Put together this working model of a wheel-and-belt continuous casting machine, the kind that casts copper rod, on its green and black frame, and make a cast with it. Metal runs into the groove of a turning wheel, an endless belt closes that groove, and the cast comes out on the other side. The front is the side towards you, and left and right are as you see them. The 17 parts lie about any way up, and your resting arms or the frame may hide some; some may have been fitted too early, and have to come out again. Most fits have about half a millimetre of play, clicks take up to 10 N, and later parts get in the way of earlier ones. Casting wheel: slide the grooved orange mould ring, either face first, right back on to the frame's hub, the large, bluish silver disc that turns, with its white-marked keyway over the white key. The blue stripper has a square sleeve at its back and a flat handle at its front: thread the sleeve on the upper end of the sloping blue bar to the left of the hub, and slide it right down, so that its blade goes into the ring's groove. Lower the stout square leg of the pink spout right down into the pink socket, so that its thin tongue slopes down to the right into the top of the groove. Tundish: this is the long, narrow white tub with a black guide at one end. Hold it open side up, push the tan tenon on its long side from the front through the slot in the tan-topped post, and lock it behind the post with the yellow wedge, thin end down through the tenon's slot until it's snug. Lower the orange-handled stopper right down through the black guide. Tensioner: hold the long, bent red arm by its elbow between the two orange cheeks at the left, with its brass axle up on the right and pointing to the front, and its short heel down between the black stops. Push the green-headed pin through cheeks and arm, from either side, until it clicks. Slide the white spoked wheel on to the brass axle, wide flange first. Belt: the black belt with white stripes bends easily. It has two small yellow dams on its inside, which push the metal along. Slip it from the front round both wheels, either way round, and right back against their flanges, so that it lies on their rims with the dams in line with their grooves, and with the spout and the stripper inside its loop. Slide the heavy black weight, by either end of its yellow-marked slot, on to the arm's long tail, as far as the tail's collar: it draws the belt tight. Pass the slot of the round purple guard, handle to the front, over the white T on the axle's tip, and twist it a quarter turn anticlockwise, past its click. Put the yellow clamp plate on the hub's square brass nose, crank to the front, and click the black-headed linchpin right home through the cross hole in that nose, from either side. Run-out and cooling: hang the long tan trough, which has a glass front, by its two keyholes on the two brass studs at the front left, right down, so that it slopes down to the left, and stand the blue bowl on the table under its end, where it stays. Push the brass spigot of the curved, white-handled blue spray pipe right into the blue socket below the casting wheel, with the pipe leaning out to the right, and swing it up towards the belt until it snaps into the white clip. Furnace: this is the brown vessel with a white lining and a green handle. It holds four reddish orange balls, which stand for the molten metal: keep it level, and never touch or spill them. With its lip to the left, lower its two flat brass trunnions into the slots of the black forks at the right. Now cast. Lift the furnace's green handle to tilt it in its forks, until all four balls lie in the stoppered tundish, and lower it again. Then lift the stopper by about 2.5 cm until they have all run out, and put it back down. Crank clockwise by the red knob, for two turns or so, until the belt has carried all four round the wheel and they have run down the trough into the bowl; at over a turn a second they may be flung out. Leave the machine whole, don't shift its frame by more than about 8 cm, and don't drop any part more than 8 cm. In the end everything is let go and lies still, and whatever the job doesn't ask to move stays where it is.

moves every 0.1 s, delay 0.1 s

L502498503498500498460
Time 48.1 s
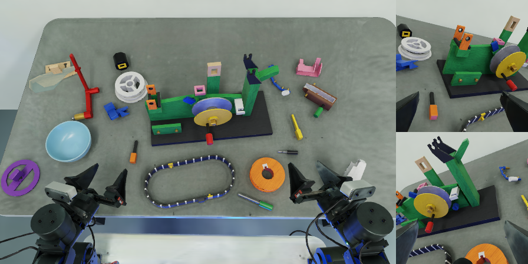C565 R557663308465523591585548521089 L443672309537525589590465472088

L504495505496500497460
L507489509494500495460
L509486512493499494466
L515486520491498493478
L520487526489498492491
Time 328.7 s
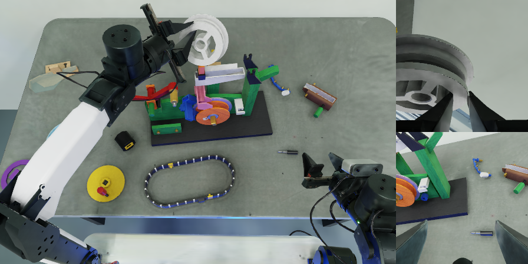C565 R566664314477544587595528511069 L498618366567513573464420548016

L513505478510503506490
L510510481511501508490
L511515480512501509490
L507505487510501506490
L505503486510502506490
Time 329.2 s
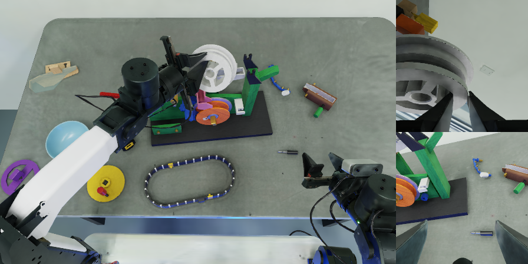C565 R566664314477544587595528511069 L503631357568518571478413544016

L504506483511502507490
L507515479512502509490
L505505486510502505490
L503503486510501505490
L502505482511502506490
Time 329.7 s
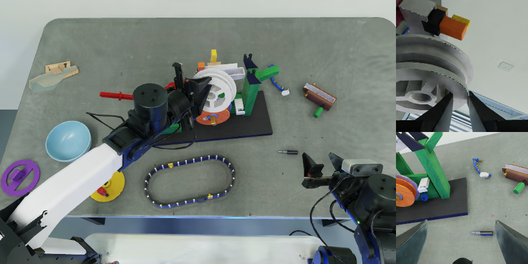C565 R566664314477544587595528511069 L504641350567522571491408537016

L504514477511503509490
L503506486509502506490
L500504487510501505490
L497507484511501504490
L497515480511501506490
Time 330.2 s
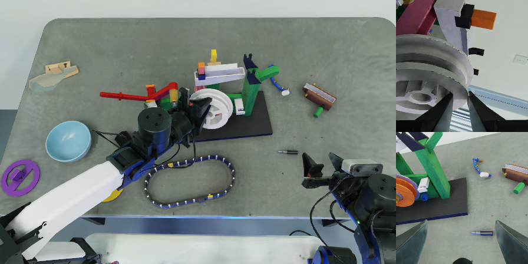C565 R566664314477544587595528511069 L504653340566526570505405530016

L499505487510501503490
L492501491511498500490
L483503491512495497490
L482505490511494497490
L478488498513490493490
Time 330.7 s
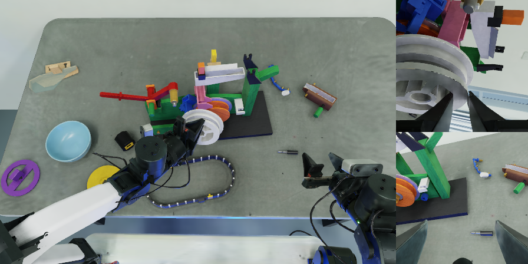C565 R566664314477544587595528511069 L498666334562524575511403523016

L474469506516487488490
L481468507513490490490
L481469506512491489490
L477471506511490489490
L477471505511490489490
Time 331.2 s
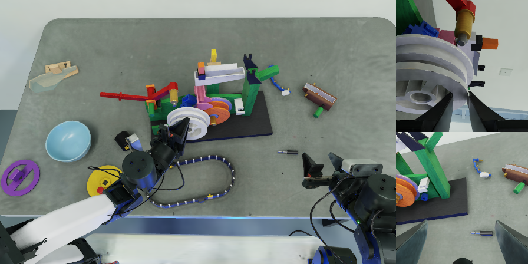C565 R566664314477544587595528511069 L489660336550507586497401510016

L482473503509493490490
L488478501507495492490
L492482500506497494490
L494484503506498495490
L496485505505499496490
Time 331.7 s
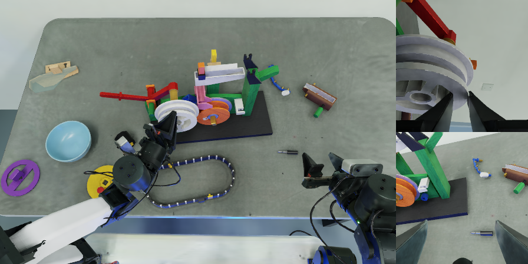C565 R566664314477544587595528511069 L483655338542498591489401503016

L497486506504500497490
L497486507504500497490
L496486506504499497490
L495485505504498498490
L495485504505497498490
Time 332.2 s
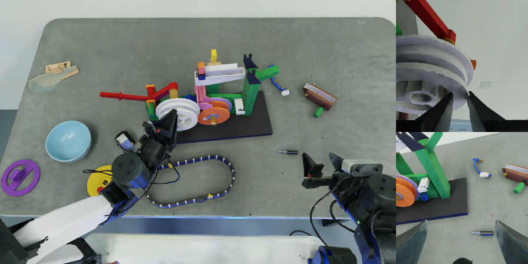C565 R566664314477544587595528511069 L484655339545498589488401504016

L495485504505497498490
L494485504505497498490
L494485504505497498490
L494485504505497498490
L494485504505497498490
L494484501506497499490
L494482499508497501490
L494482500508497500490
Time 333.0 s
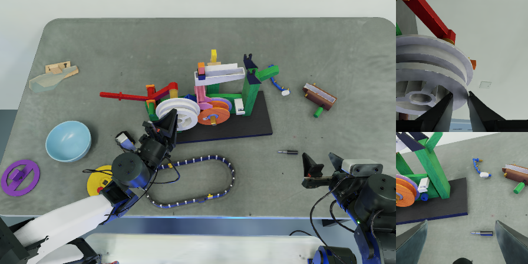C565 R566664314477544587595528511069 L484655339545497589489401503016

L494483501507497499490
L494484501506497498490
L494484501505497498490
L494484502505497498490
L495485502505497498490
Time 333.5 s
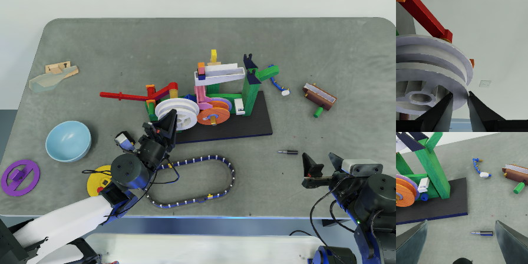C565 R566664314477544587595528511069 L483655338545496589489401501016

L495486502505497498490
L495485502505497498490
L495485502505497498490
L495485501505497499490
L495485501506497500490
L495485501506497500490
L495485501505497500490
L495485502505497499490
L495486502505497499490
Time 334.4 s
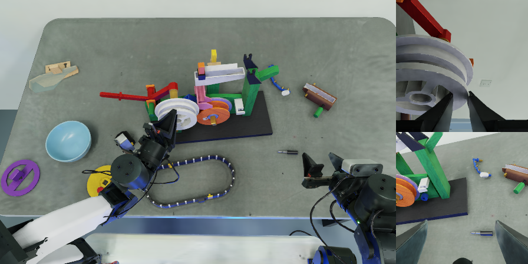C565 R566664314477544587595528511069 L483654338545496589491400500016

L495486502505497498490
L495486502505497498490
L495485502505497498490
L495485502505497498490
L495485502505497499490
L495485502504497500490
L495486502504497500490
L496486502505497499490
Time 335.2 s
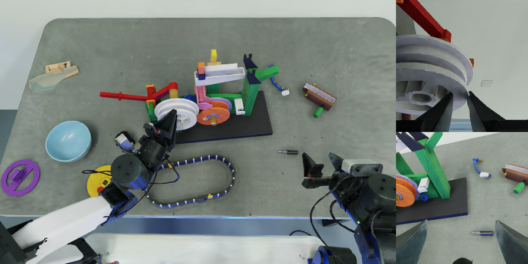C565 R566664314477544587595528511069 L483655338545497589492400501016

L496486502505498499490
L496485502505498499490
L496486502505498499490
L496486502505498499490
L495485502505497499490
L495485502504497498490
L496486502504497499490
L496486502504497500490
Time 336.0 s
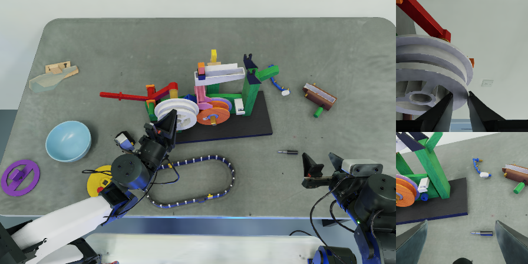C565 R566664314477544587595528511069 L484655338544497590493400500016

L496485502504498500490
L496486502505498499490
L496486502505498499490
L496485502505498499490
L496486502504498499490
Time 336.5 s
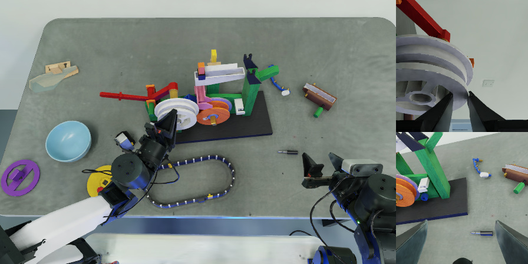C565 R566664314477544587595528511069 L484654338545498590494400500016

L496486502504498499490
L496486502505498499490
L496486502505498498490
L496485502505498498490
L496485502505497498490
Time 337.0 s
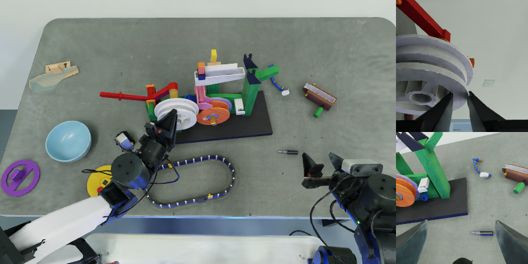C565 R566664314477544587595528511069 L484654338545498589494400500016

L496486502505497498490
L496486502505497499490
L496486502504498500490
L496486502504498500490
L496487502504498500490
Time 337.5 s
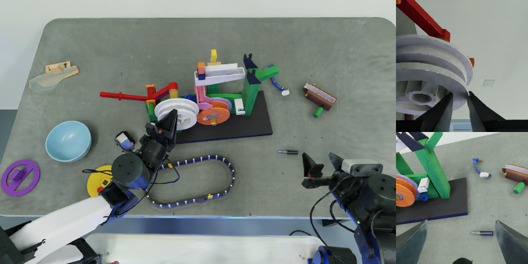C565 R566664314477544587595528511069 L484654338544498590495400501016

L496486502505498499490
L496486502505498499490
L496486502505498499490
L496486502505498499490
L496486502505498499490
L496487502504498498490
L496488502503497498490
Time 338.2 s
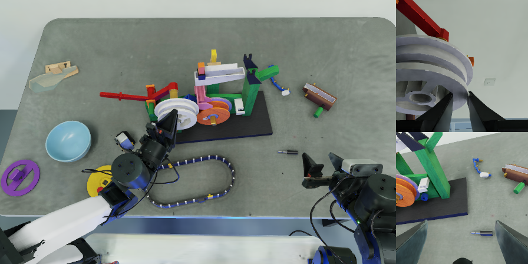C565 R566664314477544587595528511069 L484654338545498589496400499016

L496489502503497498490
L496489503503497499490
L496487503503498500490
L496488503503498500490
L496489502503498499490
L496490502503497498490
L496490503503497498490
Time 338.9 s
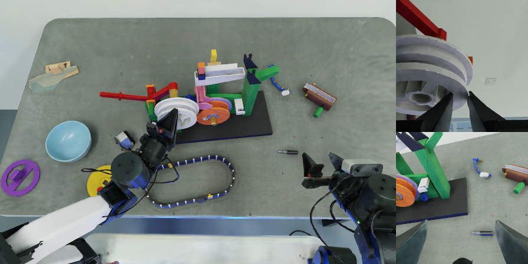C565 R566664314477544587595528511069 L484653338545498589498400499016

L495490503503497498490
L495490502503497498490
L495490502503497498490
L495490503503497498490
L496490503503497499490
L496490502503497500490
L496490502503497500490
L495490503503497499490
L495491503503497499490
L495491503503497499490
L495491503503497499490
L495491503503497499490
L495490503503497499490
L495491503503497498490
L495491503503497499490
